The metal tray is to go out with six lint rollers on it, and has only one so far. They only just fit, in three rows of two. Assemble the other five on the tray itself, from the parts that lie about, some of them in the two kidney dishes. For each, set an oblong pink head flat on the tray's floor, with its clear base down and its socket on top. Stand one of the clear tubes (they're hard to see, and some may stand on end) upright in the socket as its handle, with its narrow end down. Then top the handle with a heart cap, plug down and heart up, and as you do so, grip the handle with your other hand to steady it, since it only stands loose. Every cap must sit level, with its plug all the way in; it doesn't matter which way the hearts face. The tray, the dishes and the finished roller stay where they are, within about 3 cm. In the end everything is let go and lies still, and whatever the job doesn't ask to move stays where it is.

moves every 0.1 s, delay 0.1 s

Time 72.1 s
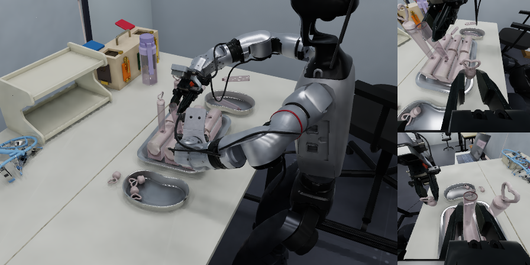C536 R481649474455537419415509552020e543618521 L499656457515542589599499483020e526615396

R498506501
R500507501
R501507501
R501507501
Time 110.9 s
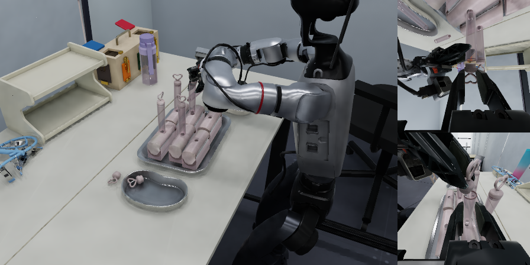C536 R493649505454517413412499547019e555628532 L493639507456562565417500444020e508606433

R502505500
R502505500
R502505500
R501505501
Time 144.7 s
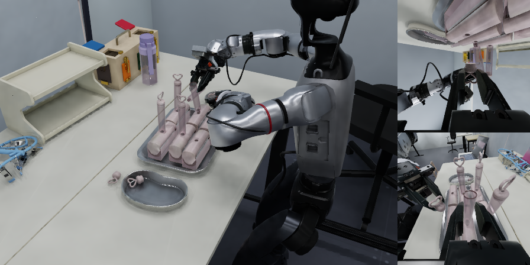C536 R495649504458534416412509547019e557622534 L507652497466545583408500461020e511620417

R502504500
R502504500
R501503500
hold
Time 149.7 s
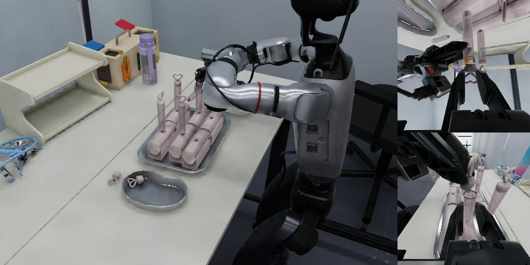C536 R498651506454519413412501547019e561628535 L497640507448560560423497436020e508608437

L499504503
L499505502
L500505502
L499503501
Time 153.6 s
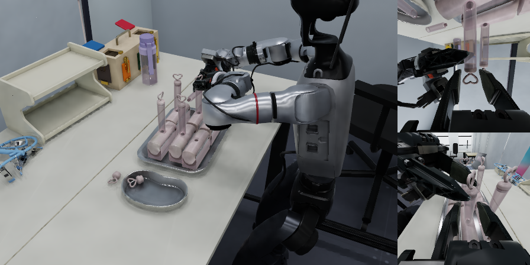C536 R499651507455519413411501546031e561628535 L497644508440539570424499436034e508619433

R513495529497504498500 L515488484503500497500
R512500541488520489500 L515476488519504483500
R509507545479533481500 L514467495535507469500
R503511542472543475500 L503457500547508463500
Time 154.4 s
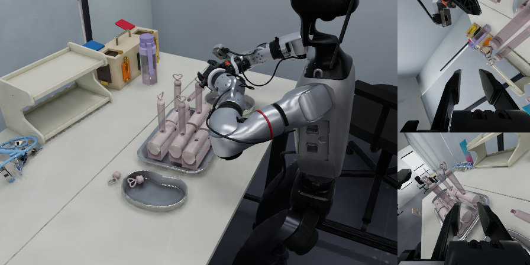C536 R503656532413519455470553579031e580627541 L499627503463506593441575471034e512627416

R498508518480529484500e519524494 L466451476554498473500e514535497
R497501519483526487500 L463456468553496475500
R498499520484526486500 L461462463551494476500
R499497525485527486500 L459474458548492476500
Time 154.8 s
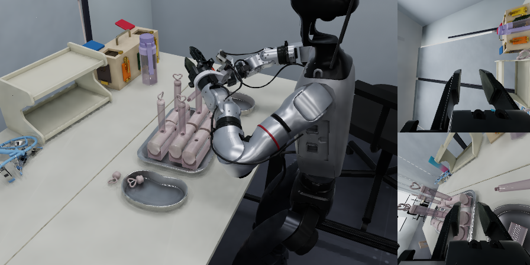C536 R503662538407533483514574565031e585635538 L488613495455463582471592526034e517639415

R502500526485528485500 L458481456546491476500
R505502530485530484500 L458490453544489476500
R507506528484530483500 L458497451543488475500
R508509534481535479500 L459508450541486474500
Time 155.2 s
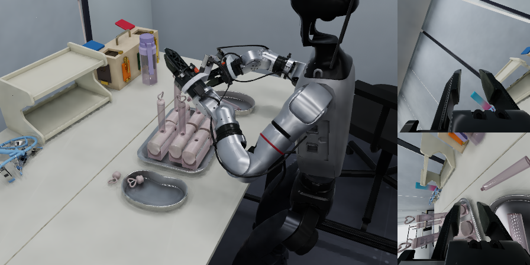C536 R501663545413548505547580537031e580649529 L474607481432444547490571570034e523648421

R509513535478539475500 L460516450540485473500
R510520536475542473500 L464525453538485472500
R511523536475543472500 L467531456536486471500
R507526527480533478500 L472537461534486469500
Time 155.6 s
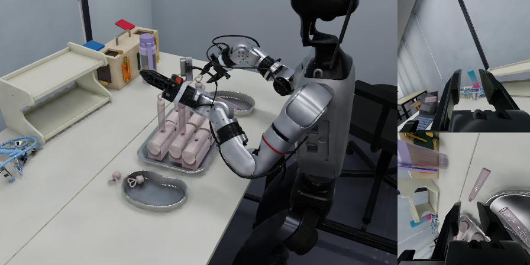C536 R502666557436573524573567487031e566650523 L460614463410458507492532594034e527654431

R503525520486524483500e471478499 L476540466532487469500
R502522513494512489500e482486498 L481545472530488468500
R499517508499505494500 L485547476528489467500
R501510505502501497500 L491550483526492466500
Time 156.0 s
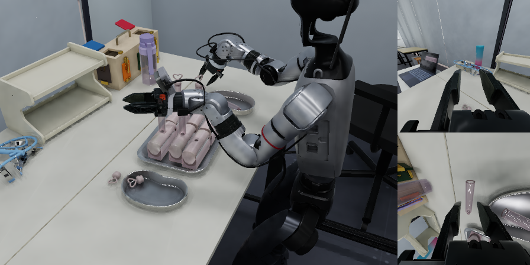C536 R502674563457587523575549455031e556643524 L452629450402498479479499598034e528653442

R499503502503499498500 L495551487525493465500
R499497502504499499500 L499550494524496465500
R499497502504499499500 L502549498523498465500
R499496502504499500500 L507546503523501465500
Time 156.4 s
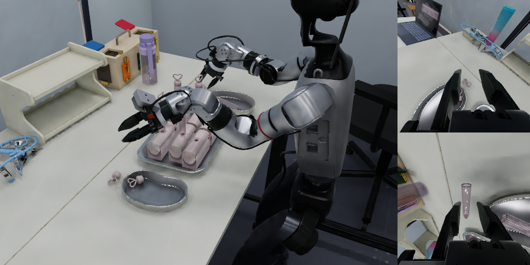C536 R503676563458588523575547454031e556642524 L450647443415547474462481591034e524646450

R499496502503499500500 L510544507523503465500
R499497502 L513540509521505467500
L513537512520506469500
L512530515517508476500
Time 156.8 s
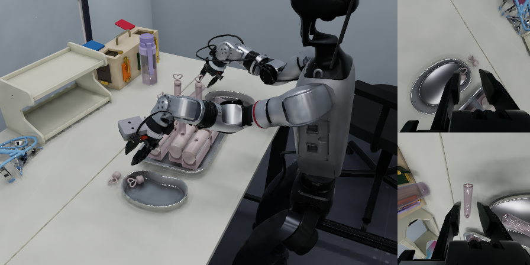C536 R502675564458587524575549455031e556642524 L454664442445583492451476584034e517637451

L509525515515508481500
L504517512509507490500
L498509507504504497500
L496502506500503502500
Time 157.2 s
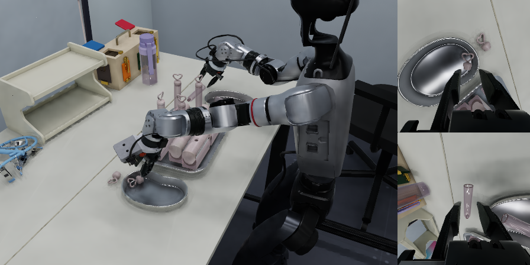C536 R502675564458587524575549455031e556642524 L459675445467594510450474582034e512633445

L495497502499502503500
L493492501498501504500
L493491501498502504500
L493491501498501504500
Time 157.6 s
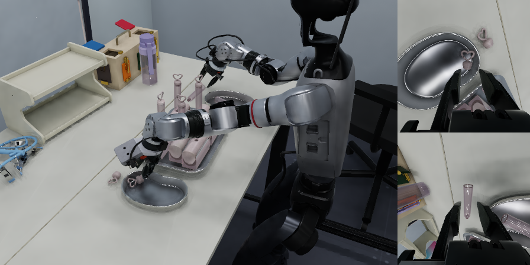C536 R503675564458587524575548455031e556642524 L459677446468594511450473582034e513634445

L494491501498502504500
L495493501499501503500
L496494501
L498496501
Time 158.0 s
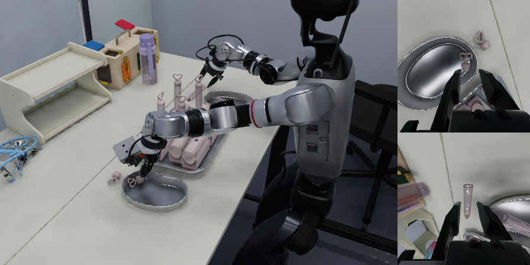C536 R503675564458587524575548455031e556642524 L458675446466593510451473583034e513633445

L499498501
hold
hold
R497507501500499500494 L499507499
R495512501500499500494 L499512498
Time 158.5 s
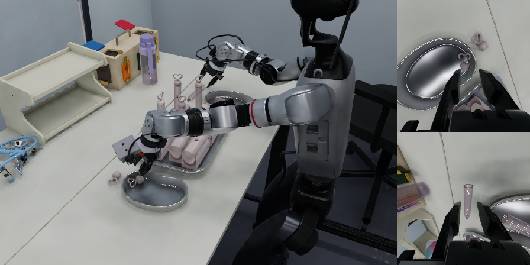C536 R502675564458587524575549456030e556642524 L458675446465593510452472583034e512633444

R496515501 L499515499500501499500
R496513501 L500514499
R496511502 L501512499
R497510501 L502512499
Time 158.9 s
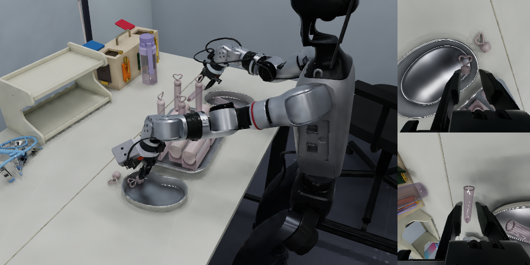C536 R500679565457587524575549456026e555640525 L457678446465593511452472583034e512635443

R498511501 L501511499
R498509501 L501511499
R498508502 L501511497
R498509501 L502511496
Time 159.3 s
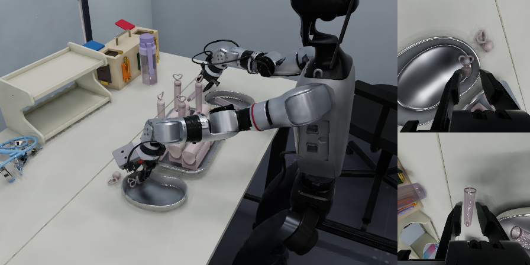C536 R499682565457587524575549457026e554636526 L457681446464593512453471583034e513636442

R500507500 L504510497
R502506499 L505509497
R502504500 L505509497499500497500
R502503500 L505509497499500497500
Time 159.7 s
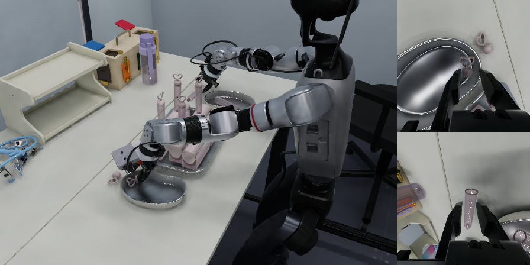C536 R498683566457587524576549457026e552632527 L456681446463592512453470583034e513636442

R501502500 L505508497499500497500
R501502499 L505507497
R501502499 L502503499
R501502499 L501502499
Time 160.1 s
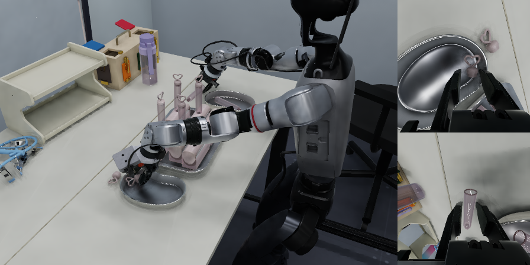C536 R498683566457587524576549457025e552632527 L457683446465593511452472583034e513636441

hold
hold
hold
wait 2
R501501500500500499484 L500500500500500500475
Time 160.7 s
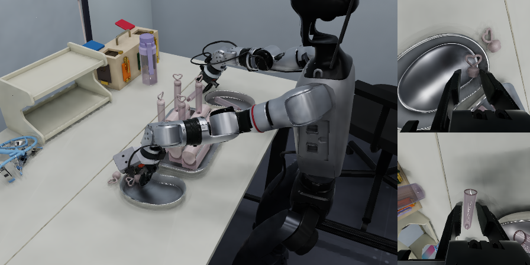C536 R498683566457587524576549457025e552632527 L457683446466593511452473583034e513636441

R501501500500500499484 L500499500500500500475
R500500500500500500490 L500499500500500500487
R500500500500500500490 L500499500500500500491
R500500500500500500490 L500499500500500500491
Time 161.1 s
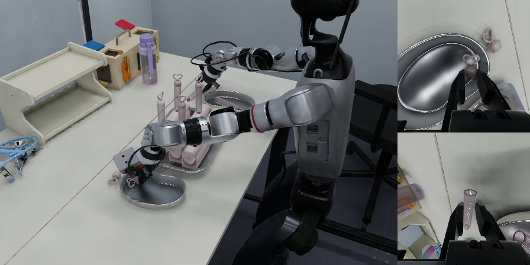C536 R499683566458587524576549456020e552632527 L457683445466593511452473583020e513636441

L500499500500500500491
hold
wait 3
R501497500 L500497501
R501495500 L499494501
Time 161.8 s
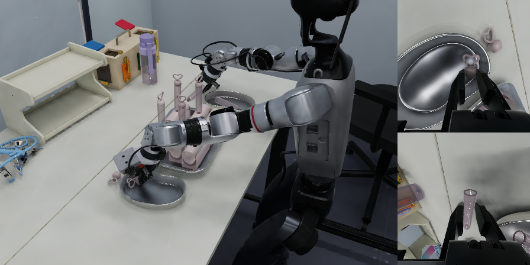C536 R499683566458587524576549457020e552633527 L457683445466594511452473583020e513636441

R502482499501500501490 L499485500500500502490
R502471497 L499478498500500503490
R500454496508496508490 L496478485499500514490
R497443494513492513490 L494483477499502524490
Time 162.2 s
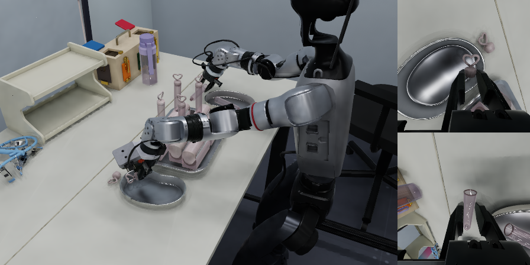C536 R501680564461589525578546458020e555640525 L457678444463592510452472583020e514637442

R496440486522486518490 L497481474495509533490
R494436482528482521490 L498470475493514538490
R494437472533478524490 L508459489490525540490
R494434465535476526490e519522485 L516450499489532541490
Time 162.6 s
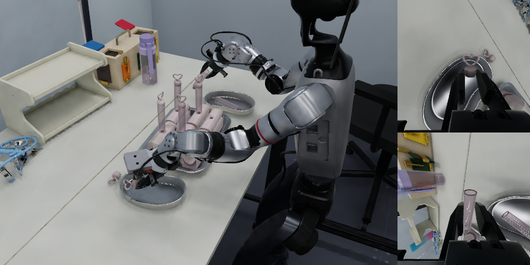C536 R502663560442572538572567483020e562650520 L458674432435575509470464588020e523650436

R496437458535474528490e521520485 L527450515488540538490
R500439455535475527490 L533453524489544534490
R508444455534477527490 L540465537493546527490e543494437
R509446448533476527490 L543473542496545523490e538487447
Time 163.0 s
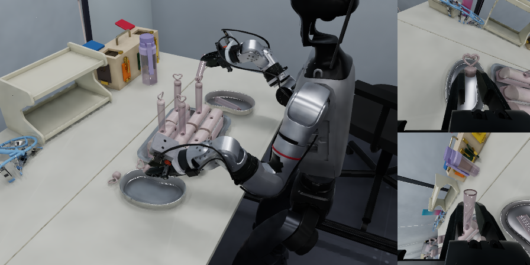C536 R501644547414534538547582532020e570657515 L467660434419547534526478594020e538657415

R514453445531477526490 L545483544500543518490
R518456446530478525490 L546488543502541516490
R520463449527481522490 L546494538503539514490
R520469453525483520490 L547499534503537513490
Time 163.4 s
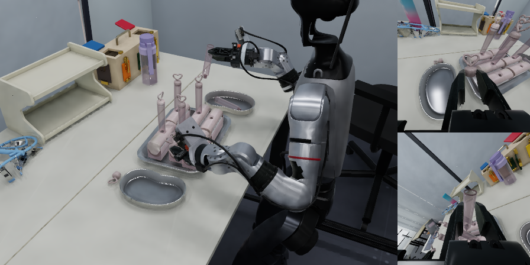C536 R506629529402495519510571569020e580660512 L484656450440532573574487566020e549653402

R522474450526483520490 L547502529504535511490
R525476445528482520490 L546505524505532509490
R524481438532480519490 L540504516505526507490
R521487433535478517490 L534503511504522505490
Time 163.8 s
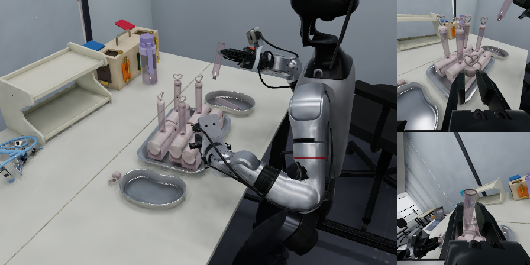C536 R514620511405471491479544587020e588661510 L500655462474521594596495527020e552652400

R508502434535475509490e502491522 L525503505503515504490
R496513438534474502490e484486534 L517503502502510502490
R482526447529473493490 L508502498501504502490
R473535457524474487490 L503502496
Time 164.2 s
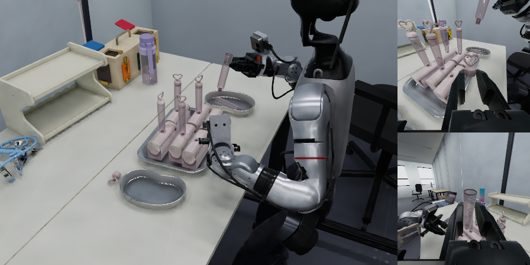C536 R515620488417474450448501585019e586658517 L509656465493515599600498507020e553653400

R466545467520474480490 L499502495
R463550474518475476490 L499502495
R466548483513478477490 L499502495
R470545489509480480490 L498502495
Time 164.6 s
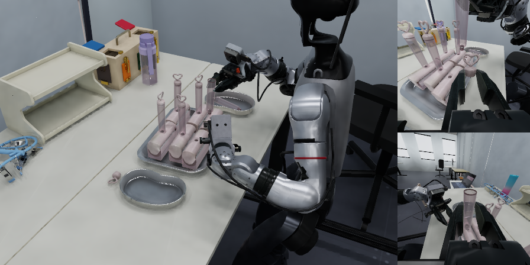C536 R504633475437505422422494563019e569650524 L510656465494515599600499506020e553653400

R477537493504486485490 L498501495
R482530494502491490490 L498500497
R489519497500496496490 L499501498
R493509499
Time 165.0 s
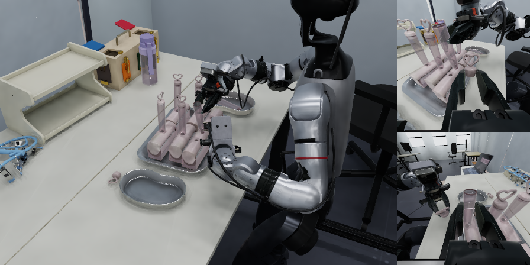C536 R497646471454521414413505548019e559646523 L510656464493516599600499507020e554653400

R496500501
R497496501
R498495502
R498495502
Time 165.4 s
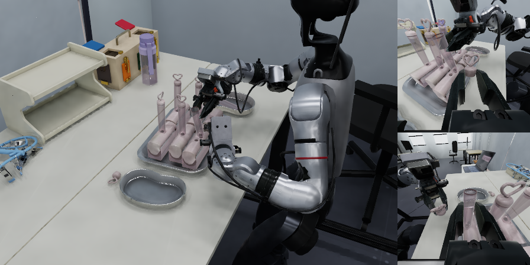C536 R496649470455521413412505547019e558646522 L510656464493516599600499508020e554653400

R498494502
R498494502
R498494502
R499496502
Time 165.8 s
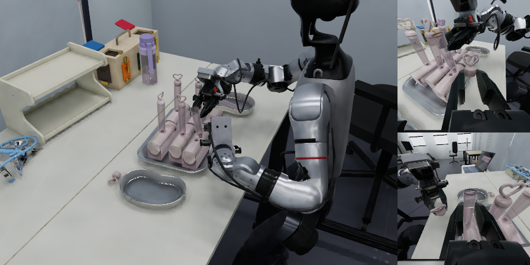C536 R496648471454521413412505547019e558646522 L510656464493516599600499508020e554653400

R500498501
hold
hold
hold
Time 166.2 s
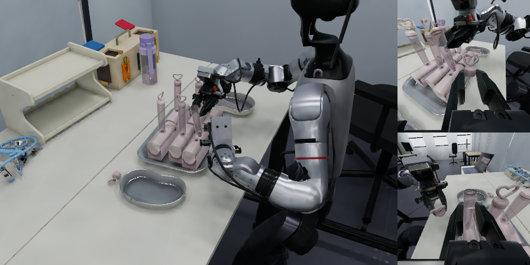C536 R496648471454520413412505548019e558646522 L510656464493516599600499508020e554653400

hold
R499501497501500500490
R497503495502500501490
R497503495
R497504496
R496504497
R496504497
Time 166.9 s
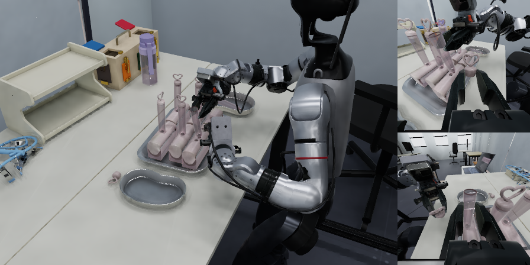C536 R496648469455520413412505547019e558646521 L510656464493516599600499508020e554653400

R497504497
R498504498
R498503498
R498503499
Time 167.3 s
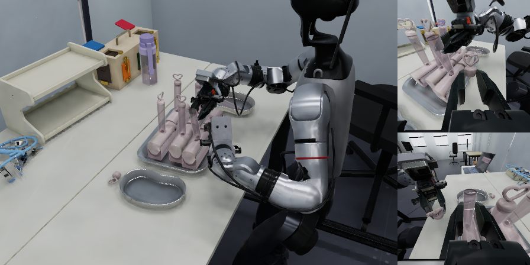C536 R495649469454520413412504547019e557646520 L510656464493516599600499508020e554653400

R499502499
hold
hold
hold
hold
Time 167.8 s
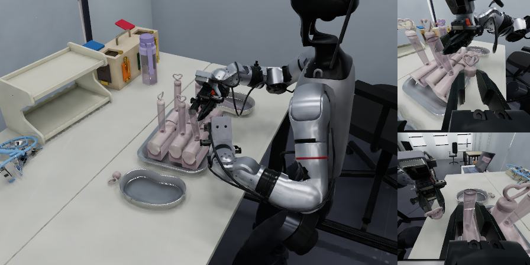C536 R495650469454520413412504547019e557646520 L510656464493516599600499508020e554653400

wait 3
R499501500
R499502500
R499502500
R499503500
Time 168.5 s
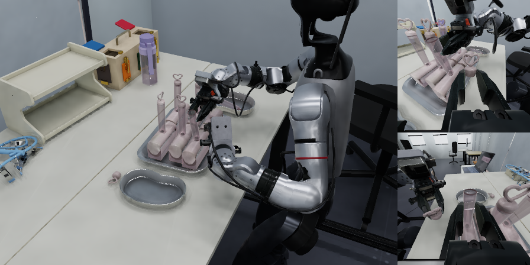C536 R494650468454521414412503548019e557646520 L510656464493516599600499508020e554653400

R499502500
R499502500
hold
R500501500
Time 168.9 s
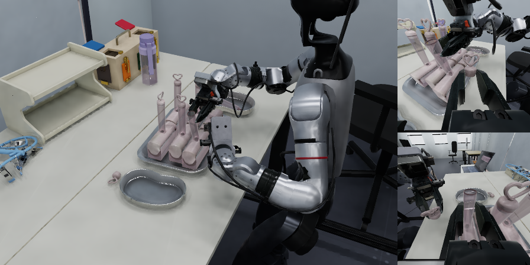C536 R494651468454521414412503548019e557646520 L510656464493516599600499508020e554653400

R501501500499500501490
hold
R502501502496500503490 L497491500501501500490
R503501503494500504490 L494482500502501501490
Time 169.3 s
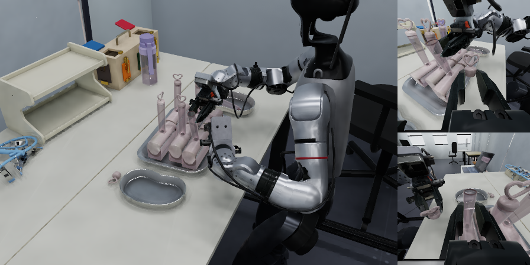C536 R494651468454520414412503548019e557647520 L510656464493516598600499508020e553652400

R503500505492500506490 L486465503505501503490
R504500506492500507490 L480454507508501504490
R505500506492500507490 L474458511509499505490
R505500506491500508490 L471467513509496504490
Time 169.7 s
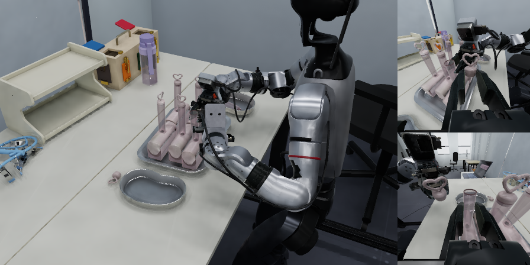C536 R495651470453509412412501547019e560650519 L504644466494509599600504506020e546652401

R503501505494500505490 L475485513507496502490
R501501503497500503490 L482498514506498501490
L490506510
L495507507
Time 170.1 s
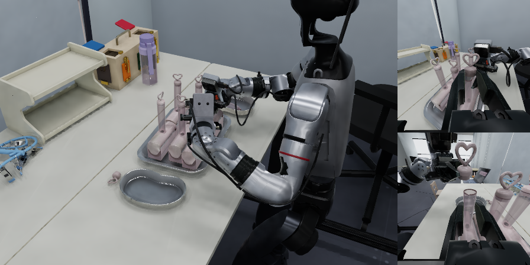C536 R496651471453500412412499547019e562652518 L497639471490500600599506510020e539653405

L499504504
L499501503
L499499502
L499498501
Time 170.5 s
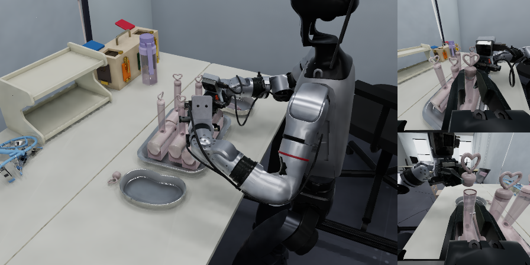C536 R496651471453500412412498547019e562652518 L496641472490500599599506510020e539654407

L499498501
L499498501
L500498501
hold
